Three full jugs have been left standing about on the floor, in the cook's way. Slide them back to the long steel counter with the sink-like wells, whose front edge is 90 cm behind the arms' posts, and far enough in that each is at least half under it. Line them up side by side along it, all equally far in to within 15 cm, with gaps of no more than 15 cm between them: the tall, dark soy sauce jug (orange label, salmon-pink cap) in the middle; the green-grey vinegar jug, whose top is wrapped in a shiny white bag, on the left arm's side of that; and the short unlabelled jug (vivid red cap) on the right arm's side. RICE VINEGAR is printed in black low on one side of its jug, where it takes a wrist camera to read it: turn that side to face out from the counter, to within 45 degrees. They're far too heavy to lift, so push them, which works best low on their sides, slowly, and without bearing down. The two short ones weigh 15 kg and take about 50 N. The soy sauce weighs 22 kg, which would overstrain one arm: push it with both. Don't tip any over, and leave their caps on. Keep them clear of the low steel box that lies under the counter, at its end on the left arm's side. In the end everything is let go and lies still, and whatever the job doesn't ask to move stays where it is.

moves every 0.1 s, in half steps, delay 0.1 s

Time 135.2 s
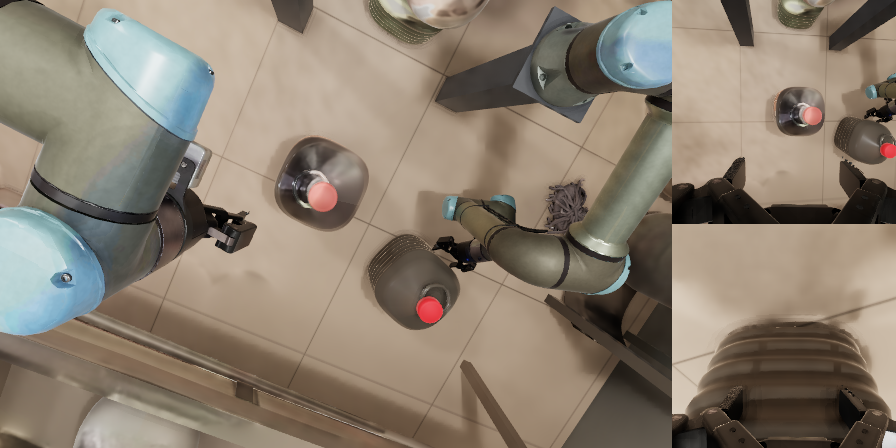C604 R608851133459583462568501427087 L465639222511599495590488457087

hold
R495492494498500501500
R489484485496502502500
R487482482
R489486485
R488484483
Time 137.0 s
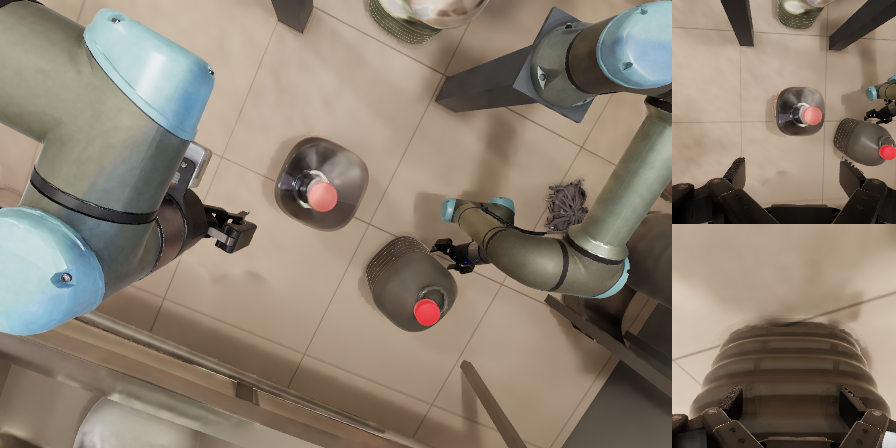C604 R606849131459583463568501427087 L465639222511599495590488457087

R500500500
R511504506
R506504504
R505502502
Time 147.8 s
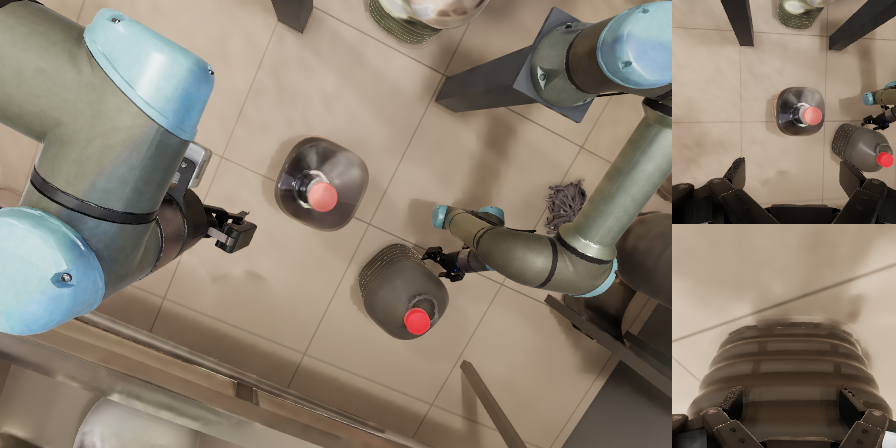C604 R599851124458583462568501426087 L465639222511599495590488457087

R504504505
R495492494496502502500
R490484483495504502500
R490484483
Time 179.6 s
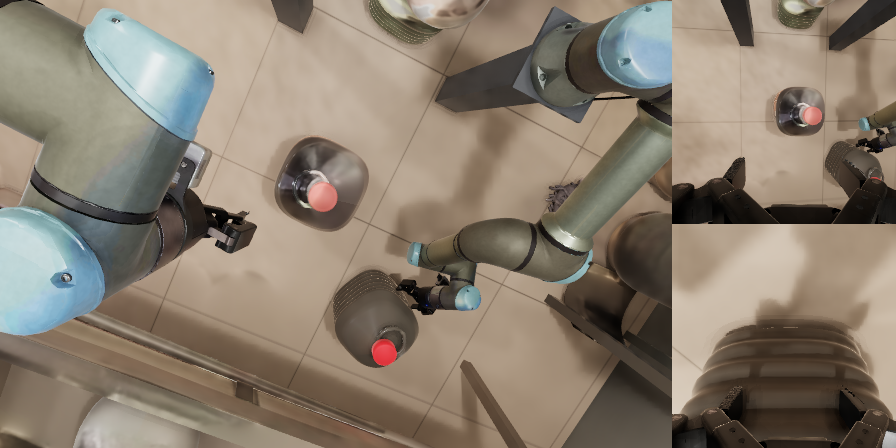C604 R576853095454582467560501420088 L465639222511599495590488457087

R483482481
R482480480
R479478479
R479476477495502502500
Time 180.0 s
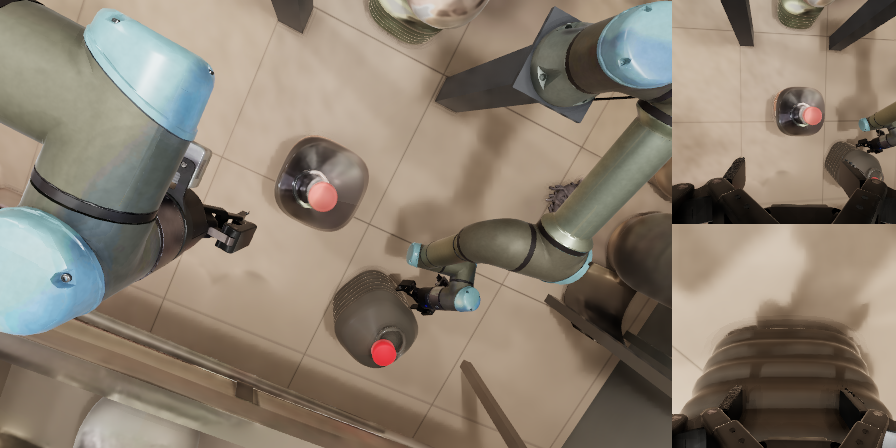C604 R576853095454583467560501420087 L465639222511599495590488457087

R478478475
R474474472495502502500
R476480476
R474478477
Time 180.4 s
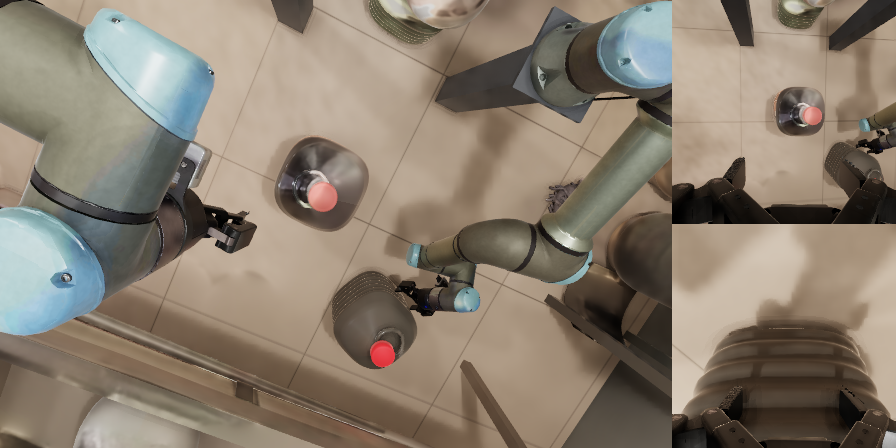C604 R575852094454583467560501420087 L465639222511599495590488457087

R471480476
R471476476
R471480476
R500500500500500500500
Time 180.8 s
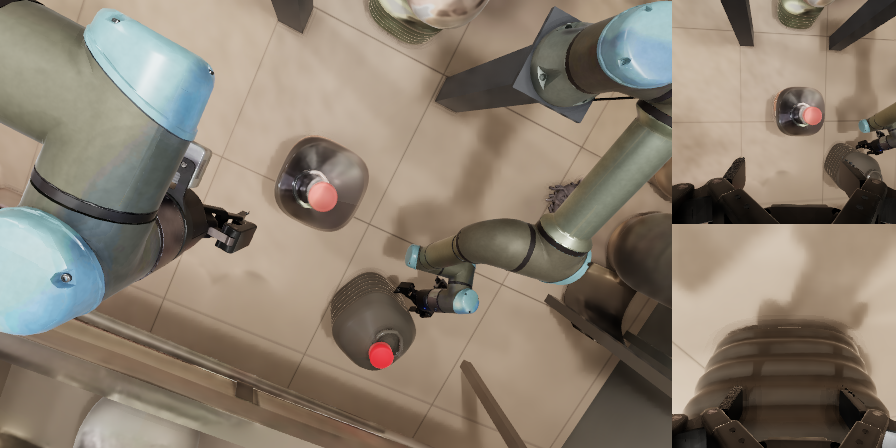C604 R574851092454582466560501420087 L465639222511599495590488457087

R500500500
R505504502
R505504502
R503506503
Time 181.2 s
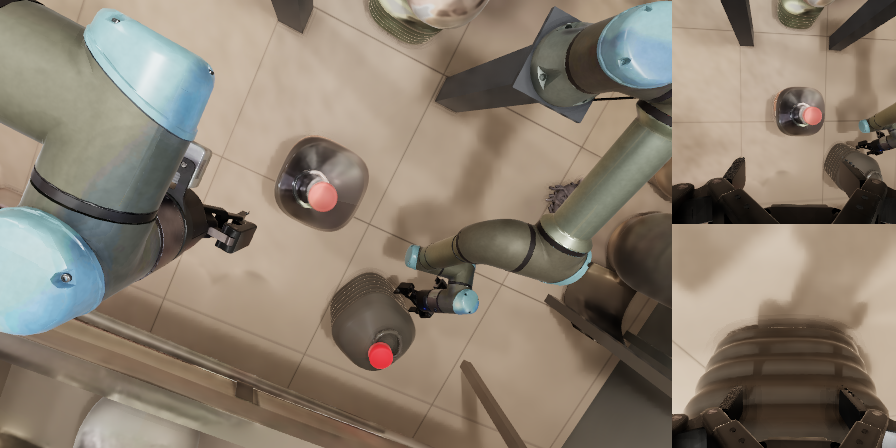C604 R574852093454582467560501420087 L465639222511599495590488457087

R494492496498498501500
R486484489496496502500
R486482489
R488484488
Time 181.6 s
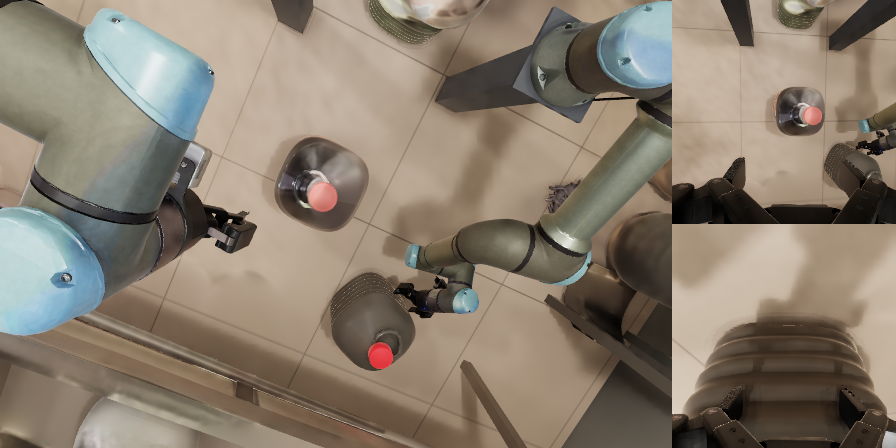C604 R573851092454582465561500421088 L465639222511599495590488457087

R491486489
R487482486
R486482484
R484480483
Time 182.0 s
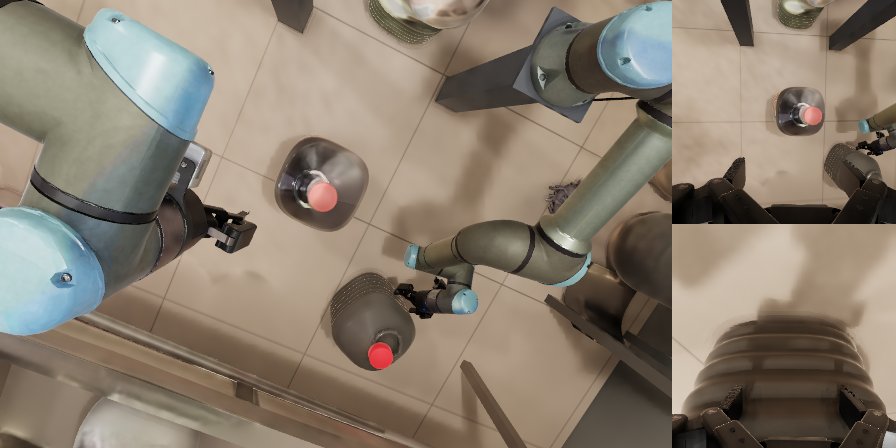C604 R573850092455582465562501421088 L465639222511599495590488457087

R483478481
R480476480
R479476479
R477472473
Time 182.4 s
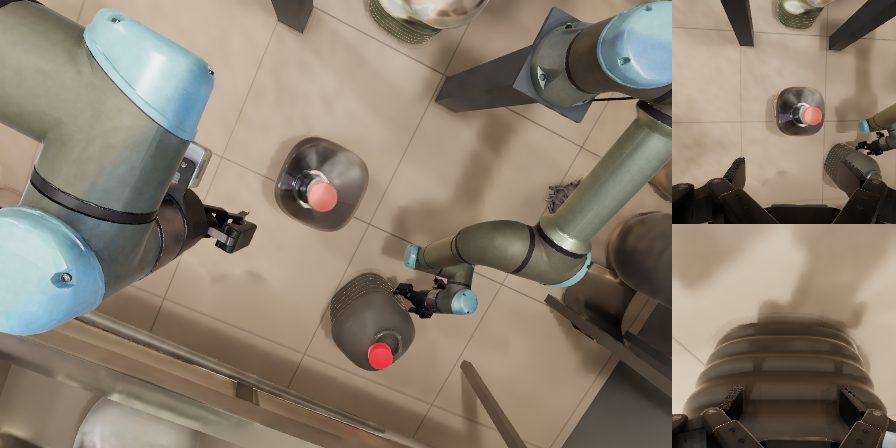C604 R573850092455582466562501421088 L465639222511599495590488457087

R476476476
R470468467
R472474471
R500500500500500500500
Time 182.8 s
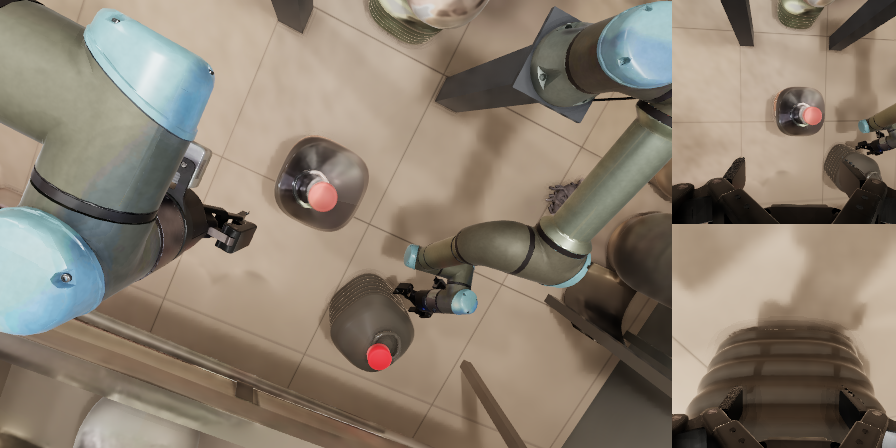C604 R573850092455583466562501421087 L465639222511599495590488457087

R500500500500500500500
R513508509
R510508507
R505510506
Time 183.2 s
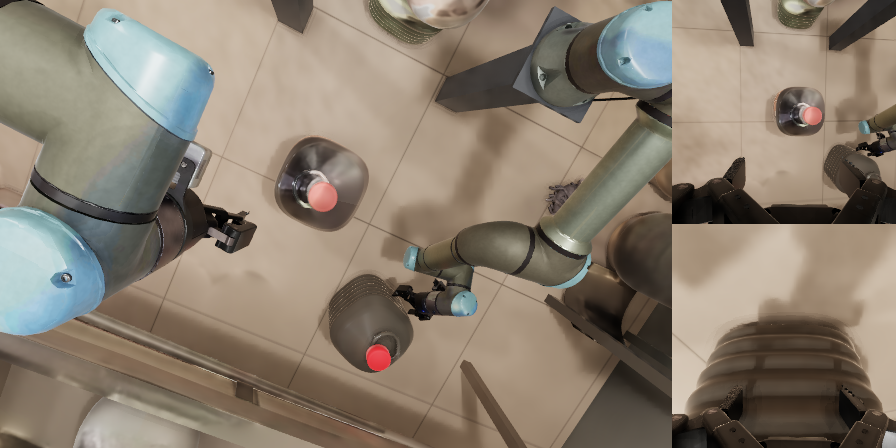C604 R573850092455582466561501421087 L465639222511599495590488457087

R496494495500504500500
R487484486498506501500
R487482486
R490484487
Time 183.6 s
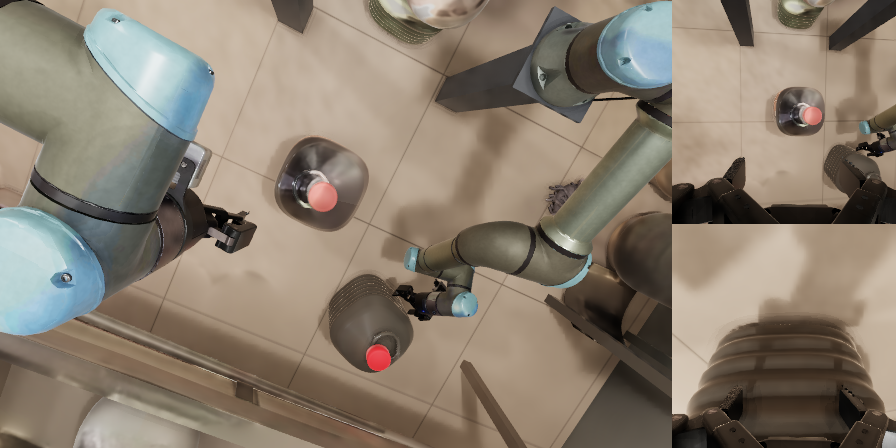C604 R572848090454582466560500420087 L465639222511599495590488457087

R491488491
R491486489
R490484487
R487482486
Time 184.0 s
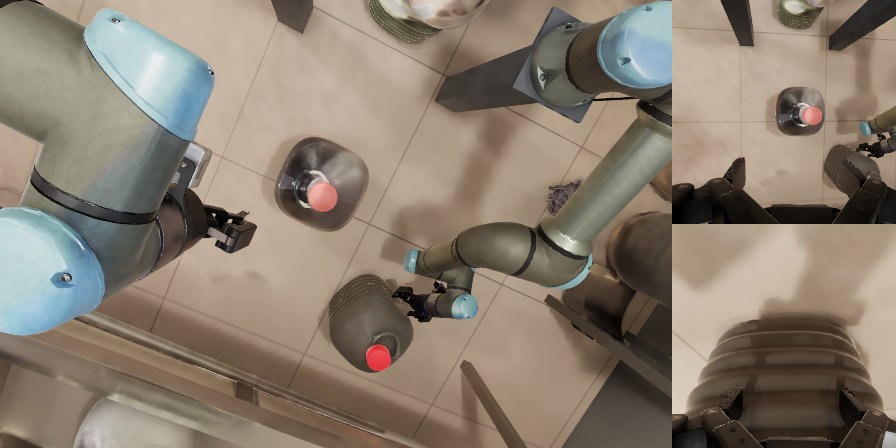C604 R572848090454583467560501420088 L465639222511599495590488457087

R484482485
R483480481
R481480482
R478478481
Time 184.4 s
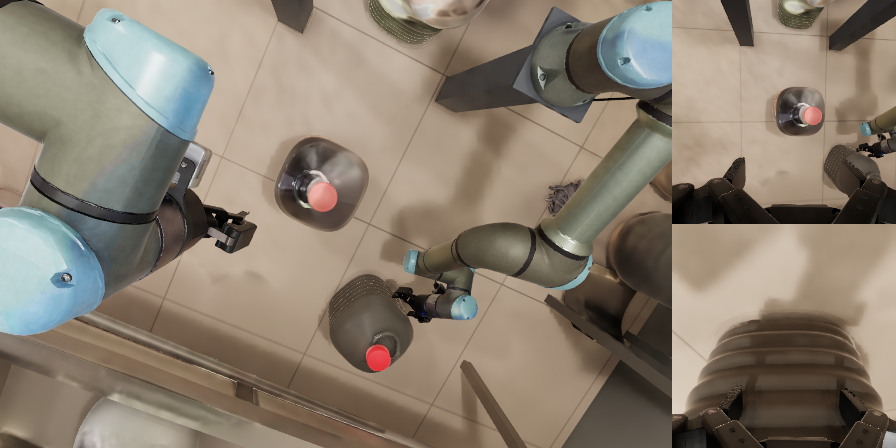C604 R572848090455583467560501420088 L465639222511599495590488457087

R475474478
R475478478
R469472475496502500500
R470476476
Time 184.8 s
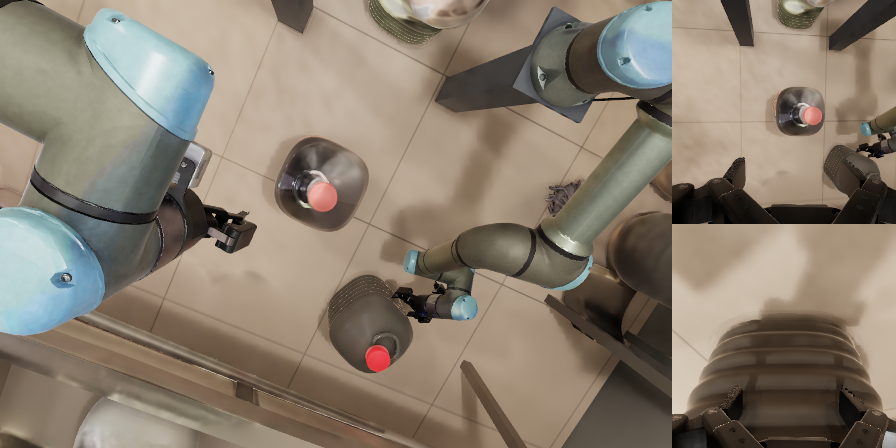C604 R571847089455583467560501420088 L465639222511599495590488457087

R473476479
R473480479
R470474476
R470478476
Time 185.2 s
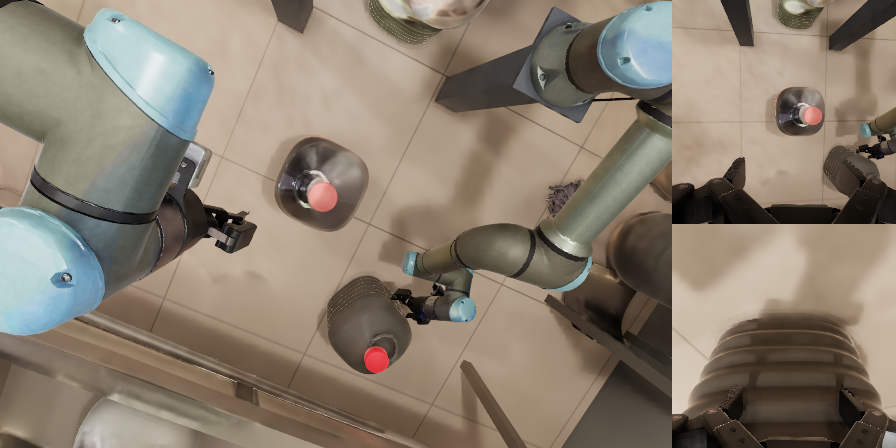C604 R571848089456584468560501420087 L465639222511599495590488457087

R500500500500500500500
R500500500500500500500
R504504500
R503504501
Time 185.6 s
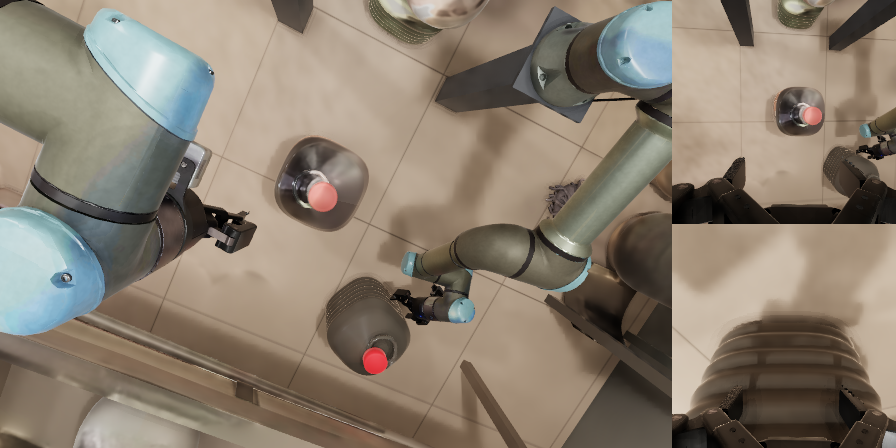C604 R570846088455583467560500420087 L465639222511599495590488457087

R504506505
R496490495498502501500
R489480485496504502500
R486476484
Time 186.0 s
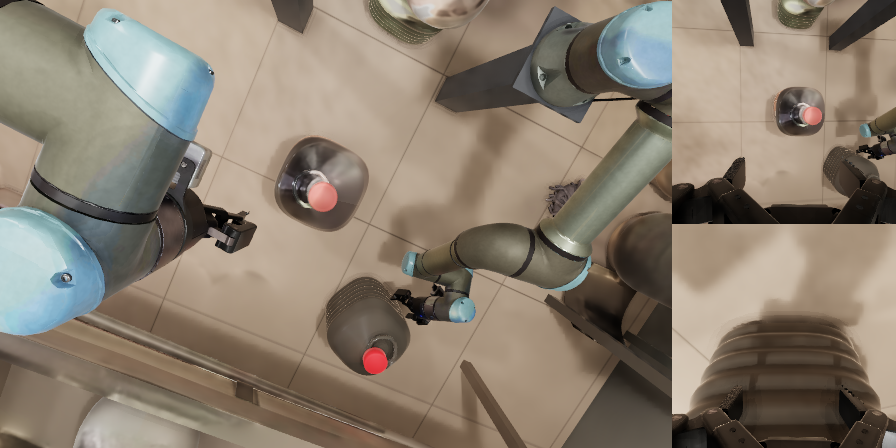C604 R570846088455583467559500419087 L465639222511599495590488457087

R490482487
R491484489
R489484485
R486482484
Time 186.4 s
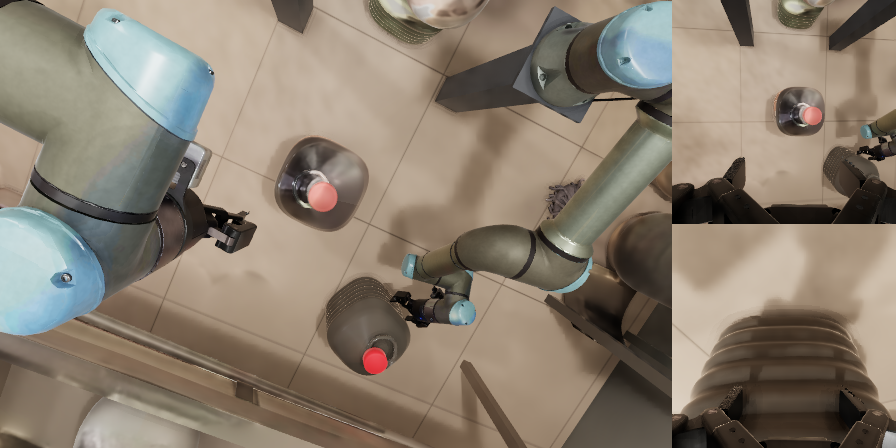C604 R569845087455583467559500419088 L465639222511599495590488457087

R484482483
R482480484
R479478479
R476478480
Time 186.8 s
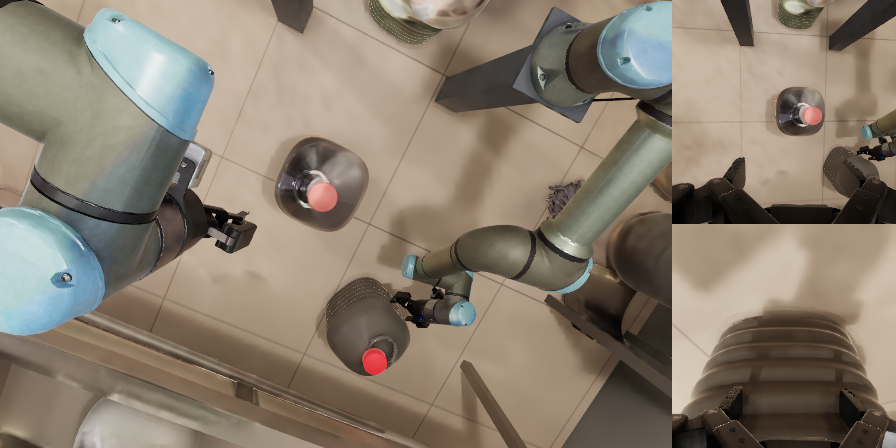C604 R569845087455583467559500419088 L465639222511599495590488457087

R476480480
R474478481
R472478477
R474478481496502500500
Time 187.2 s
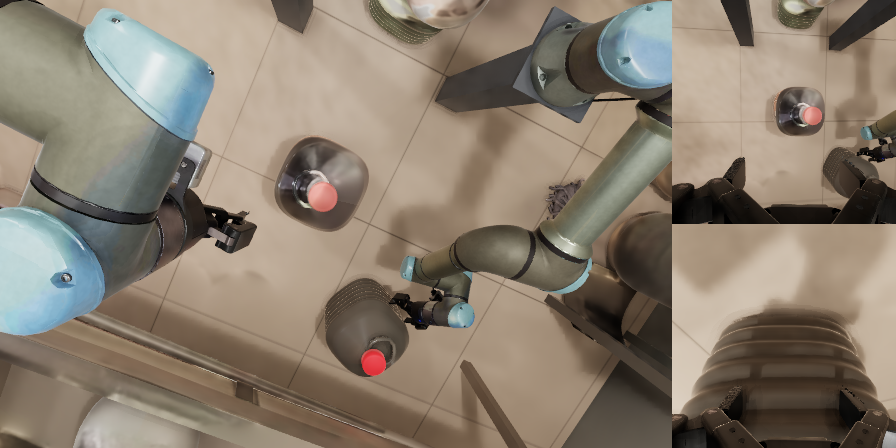C604 R569844086455583467559500419088 L465639222511599495590488457087

R471476476
R500500500500500500500
R500500500
R508508507
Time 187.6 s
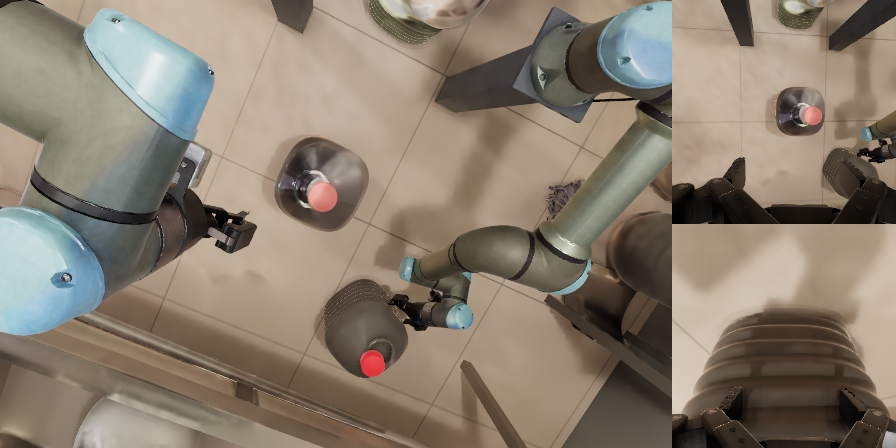C604 R567843085455583467559500419088 L465639222511599495590488457087

R508508503
R505508506
R496490495497504499500
R488480488496506500500
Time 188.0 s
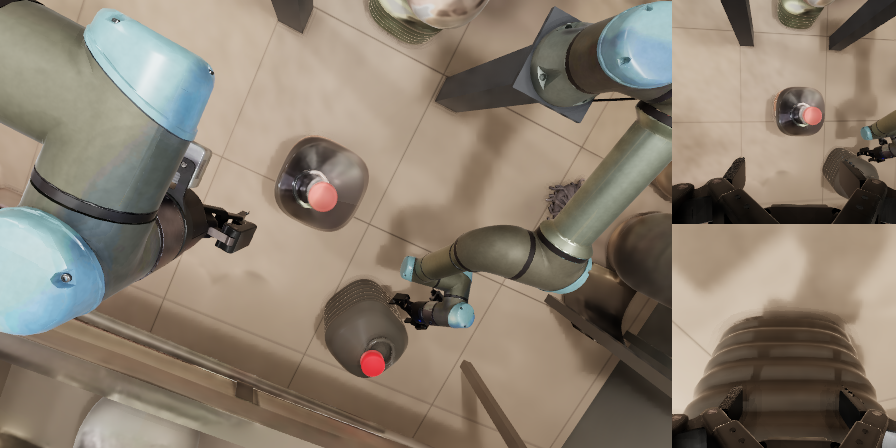C604 R569844086455583467559500419087 L465639222511599495590488457087

R485474482496504500500
R488482488
R491484489
R487482486
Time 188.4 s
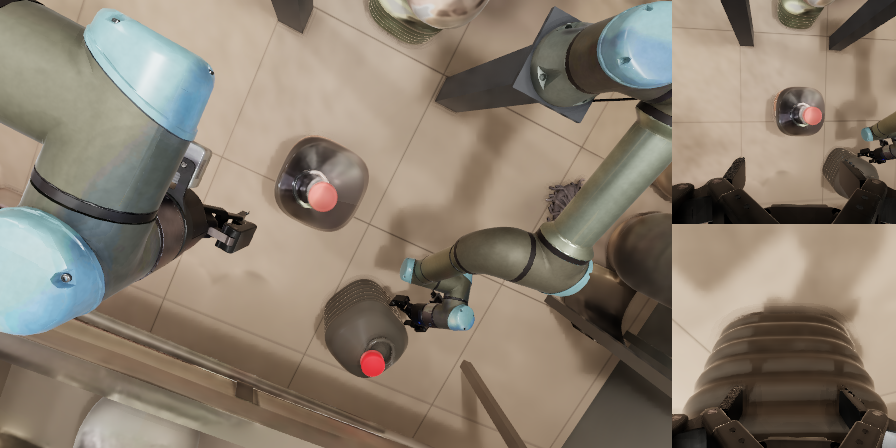C604 R568842085455583467558499418088 L465639222511599495590488457087

R486482484
R484480483
R482480484
R479478483
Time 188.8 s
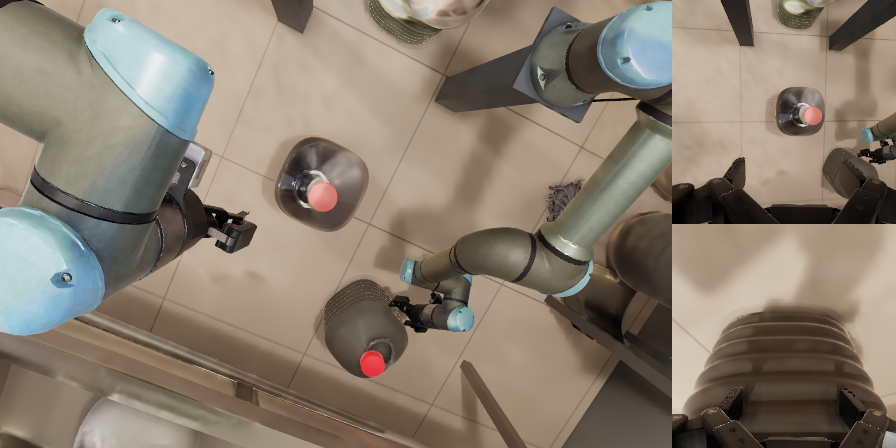C604 R568842084455583468558499419088 L465639222511599495590488457087

R479478483
R477476482
R475474483
R474474481
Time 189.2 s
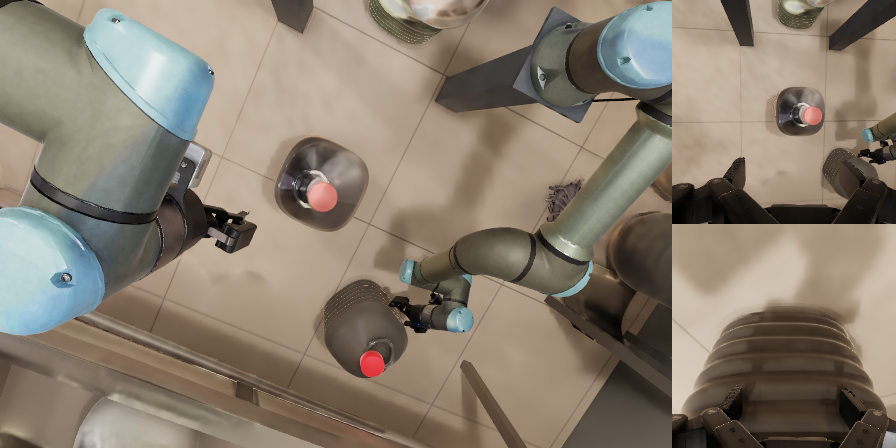C604 R567842084456584468558499419088 L465639222511599495590488457087

R473472479
R473474479
R473474479496502500500
R467468471494502501500
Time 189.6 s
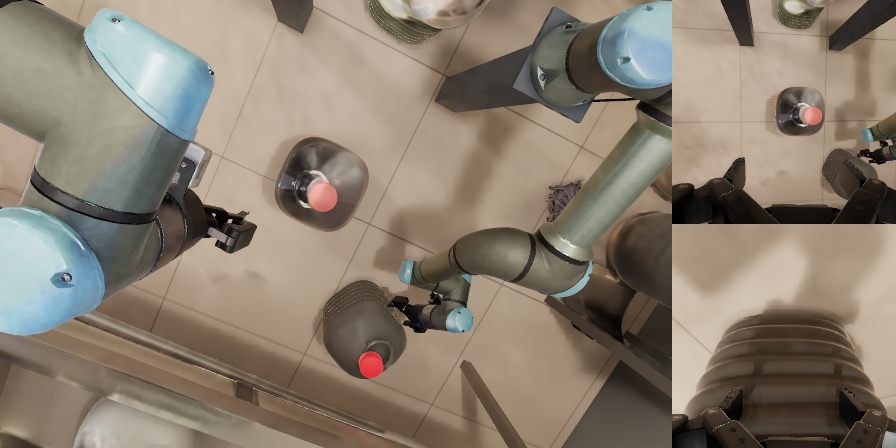C604 R566841083456584468558499419088 L465639222511599495590488457087

R470474476
R461464467494502501500
R467474475
R500500500500500500500
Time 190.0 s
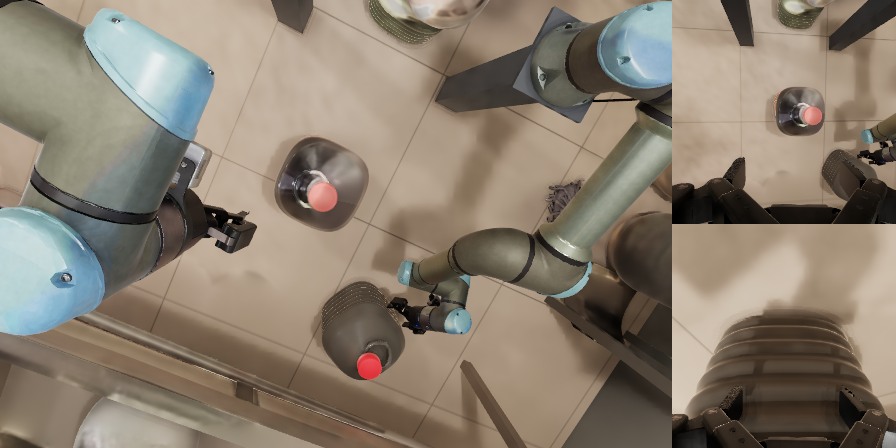C604 R565840082456584467558499418087 L465639222511599495590488457087

R500500500
R506504504
R505504502
R506506504
